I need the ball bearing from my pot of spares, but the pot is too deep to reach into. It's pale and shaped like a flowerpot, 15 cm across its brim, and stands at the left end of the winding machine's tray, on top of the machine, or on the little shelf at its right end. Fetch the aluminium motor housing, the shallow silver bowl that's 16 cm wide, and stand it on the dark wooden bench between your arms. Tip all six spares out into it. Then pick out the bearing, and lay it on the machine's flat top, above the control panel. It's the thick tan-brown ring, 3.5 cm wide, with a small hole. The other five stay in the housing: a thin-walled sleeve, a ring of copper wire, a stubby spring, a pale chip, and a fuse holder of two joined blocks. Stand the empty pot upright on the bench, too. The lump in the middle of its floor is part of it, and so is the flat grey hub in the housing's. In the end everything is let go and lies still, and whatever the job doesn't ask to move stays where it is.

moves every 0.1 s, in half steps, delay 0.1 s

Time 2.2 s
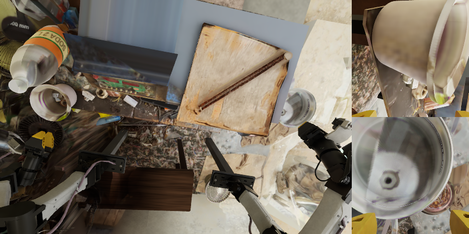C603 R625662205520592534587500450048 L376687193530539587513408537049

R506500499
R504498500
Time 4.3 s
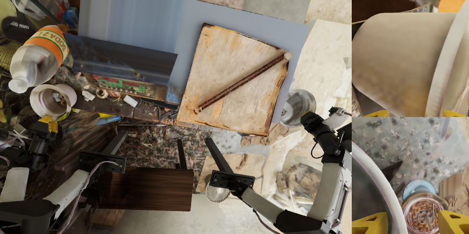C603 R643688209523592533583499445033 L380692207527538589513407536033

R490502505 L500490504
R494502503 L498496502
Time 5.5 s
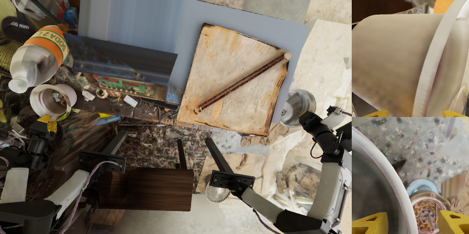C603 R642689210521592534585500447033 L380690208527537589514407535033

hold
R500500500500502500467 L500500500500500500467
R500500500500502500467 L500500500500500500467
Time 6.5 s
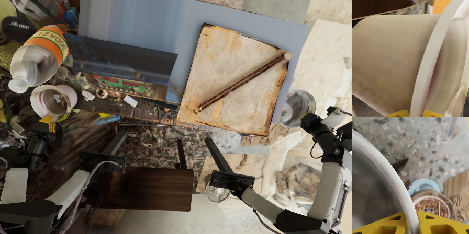C603 R641688210519592533585502447004 L382689207528539588512408537008

R500398436505506491496 L497392468506488522493
R495398402511512487496 L503394468502480518493
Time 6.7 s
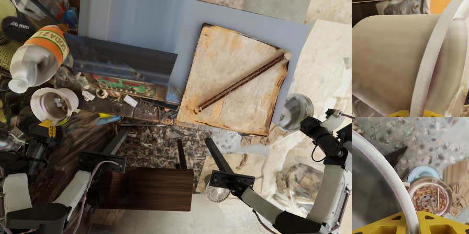C603 R639686205517595528584501446004 L383683204526542587512409540008

R482410373515518487496 L509402469493474513493
R451430364513514489496 L522416474486474505493
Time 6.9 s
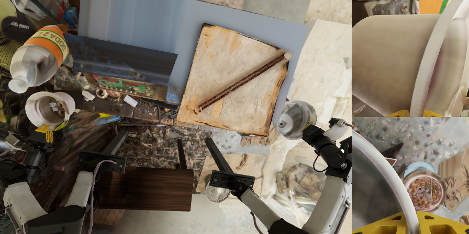C603 R638680196519594528582500443004 L385675201520545587515411542008

R430446374513508491496 L530428481482476498493
R396456406513494491496 L533446489483484494493
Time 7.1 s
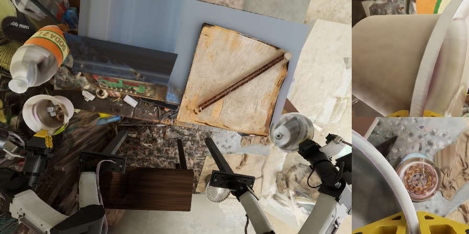C603 R633676184522594527579499439004 L388668199514549586514413548008

R374462428513484493496 L534460495483490494493
R355470458512466495496 L530470501489498495493
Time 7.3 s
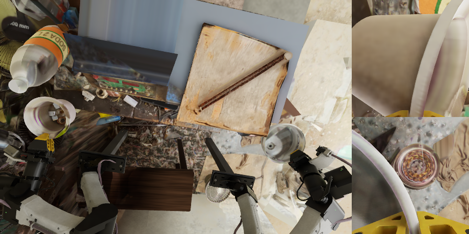C603 R623674174522593528580499440004 L392665197511554583512416553008

R343478481512452495496 L528474503494502497493
R341488493512436497497 L527476507498508498493
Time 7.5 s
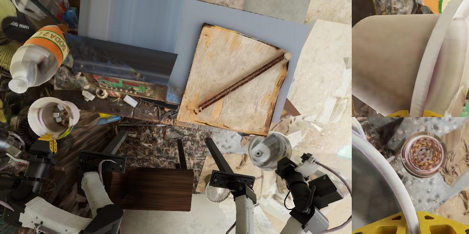C603 R610673170520593530586498449004 L395664197513558580510419557008

R341496495510428499497 L529478509500514500493
R350500503508418501497 L529478509502518502493
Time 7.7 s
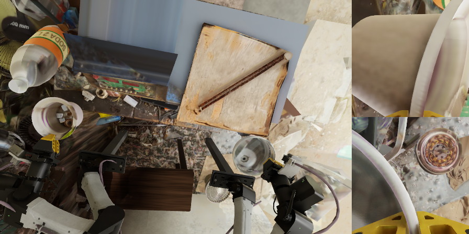C603 R595673169513593534595498468004 L398663197516560579511420559008

R354504508506412503497 L531476511504518504493
R355512500502408504497 L529476511505520506493
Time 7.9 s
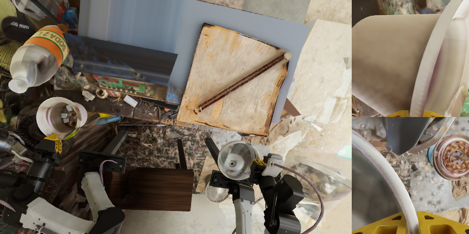C603 R582674169504593537600498494004 L401663198520561577513421560008

R352518488501404506497 L529476511505520506493
R349524476501402506497 L529478509505520506493
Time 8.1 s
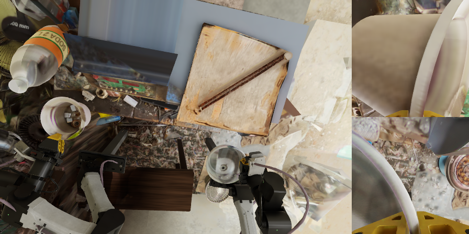C603 R570676168494594534598498522004 L404662198524562575516421560008

R346526471503402508497 L529480507507520505493
R345534457501408508497 L529482505507520505493
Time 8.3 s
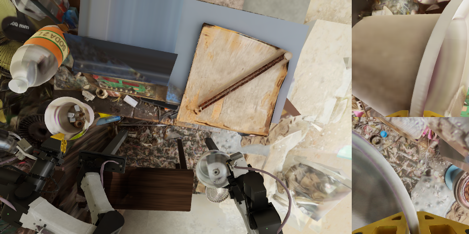C603 R558678166485594531587498549004 L407662198528562573519422559008

R346540447501416508497 L529480507507522505493
R356540428499422508497 L529480507507522505493
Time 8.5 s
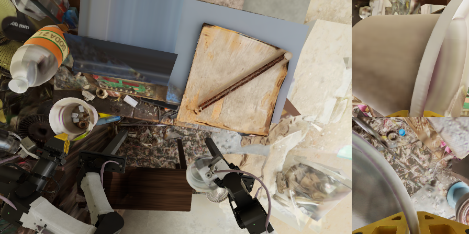C603 R544682163477594526569498572004 L410662198532563571522422559008

R367542414497428506497 L529480507508522503493
R382542401497434506497 L527482505508522503493
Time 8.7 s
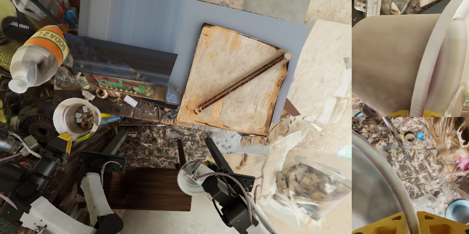C603 R532687156471594518549498587004 L413662198536563568526423558008

R391544392497438506497 L527482505508522503493
R407550386496440504497 L527480505508522503493
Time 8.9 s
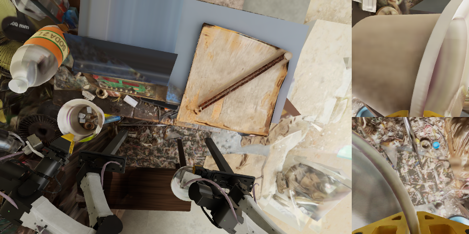C603 R522691147468594511528499596004 L415662198540564566530423556008

R415556388496442504497 L529482505508522501493
R421560389496444504497 L527482505506522501493
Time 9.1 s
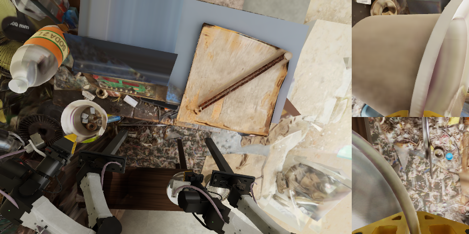C603 R514697138466594504510499600004 L418661198543564564534423554008

R425562391495444507497 L527484505506522501493
R442560403495450507497 L527484505506520499493
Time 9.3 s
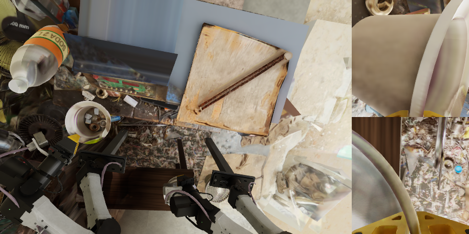C603 R507703129466594499494499600004 L420661197547564561538423552008

R457556414494456505497 L528486503506520499493
R476548438494468503497 L528486503506522499493
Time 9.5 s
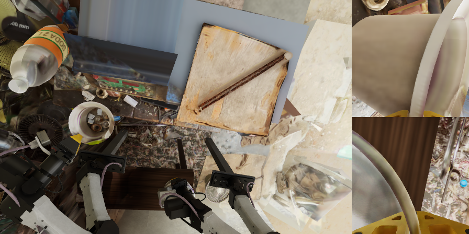C603 R502709121466594495480498598004 L423661197550564558541424550008

R484540457492478503497 L530486503506522497493
R486530475493488507497 L538486500506528497493
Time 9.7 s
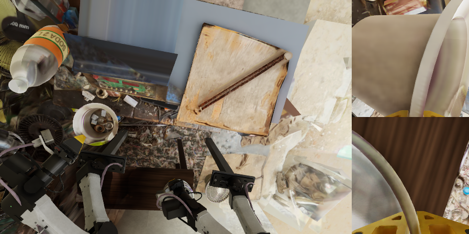C603 R501714117467594492473498596004 L425661197553565555544424548008

R486526481493492509497 L548486499506532497493
R497522488496494504537 L568492493506544495493
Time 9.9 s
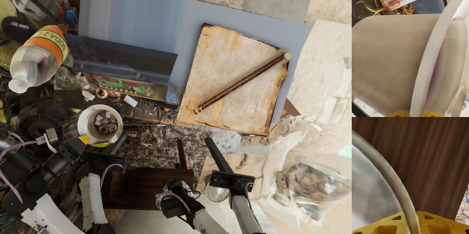C603 R499716115465593489470500595004 L429661196558565550548424544008

R505516493498496500536 L581496486503552494493
R504506496500496500522 L599500482501560490493
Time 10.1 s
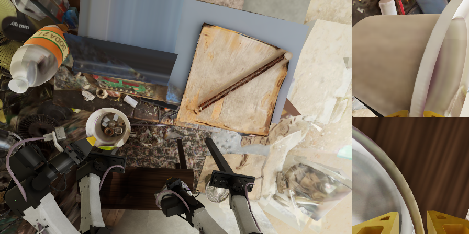C603 R499718115464593488469501595028 L435661195564565541553424537008

R496496498 L609504481501562488493
R476444496499498512500 L618508478498560484493
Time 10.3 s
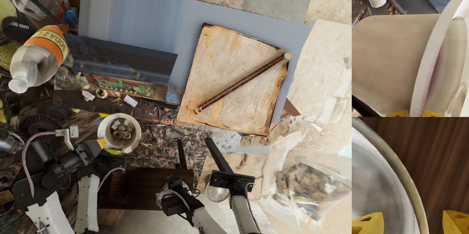C603 R499719115465593488469501595039 L443661193571565528560424524008

R455390494498498522500 L628512470492558481493
R454336486499496526500 L632514457486554477493
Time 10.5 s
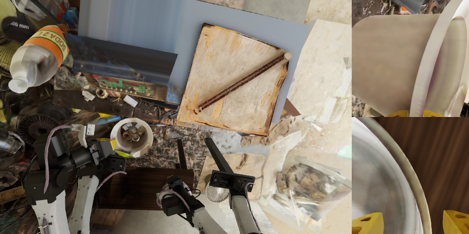C603 R501718115468594488469501595039 L453663192575564515564423508008

R454304480497496530500 L635514447482552478493
R483302473496496524500 L630514427478550480493
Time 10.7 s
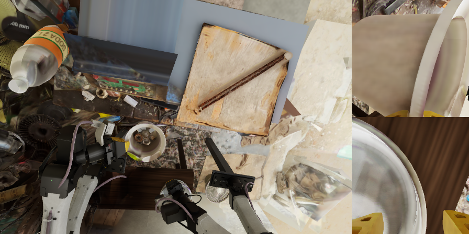C603 R499706114465593487468501595039 L465664189579561501561421495008

R503308470496498520500 L622512416476548482493
R513308467496500520500 L611512401475546486493
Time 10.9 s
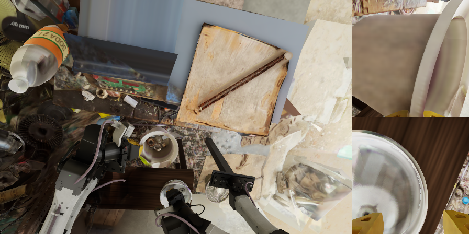C603 R500691111464592486465500594039 L476666184580558487556419485008

R517304466494502521500 L602514394473546489493
R519310470496504518506 L589514383473546493493
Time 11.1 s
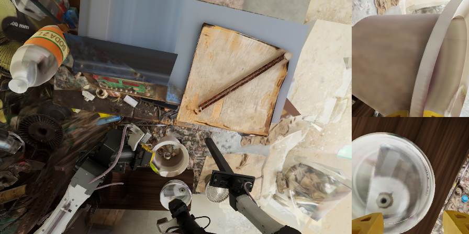C603 R503677108463592485463500593039 L487667176579555474550416478008

R522318474495504515506 L579514378475546494493
R526332479495506513505 L565512379477542494493
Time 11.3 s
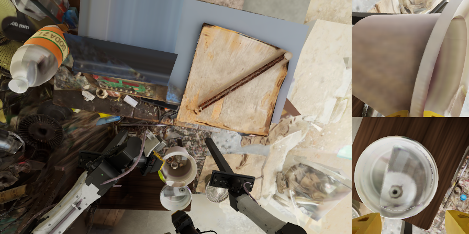C603 R507663105463591484461500592043 L495668167576552461545415473008

R530340483495506513500 L553510382479538494493
R525378494497508510500 L535502410482528496493
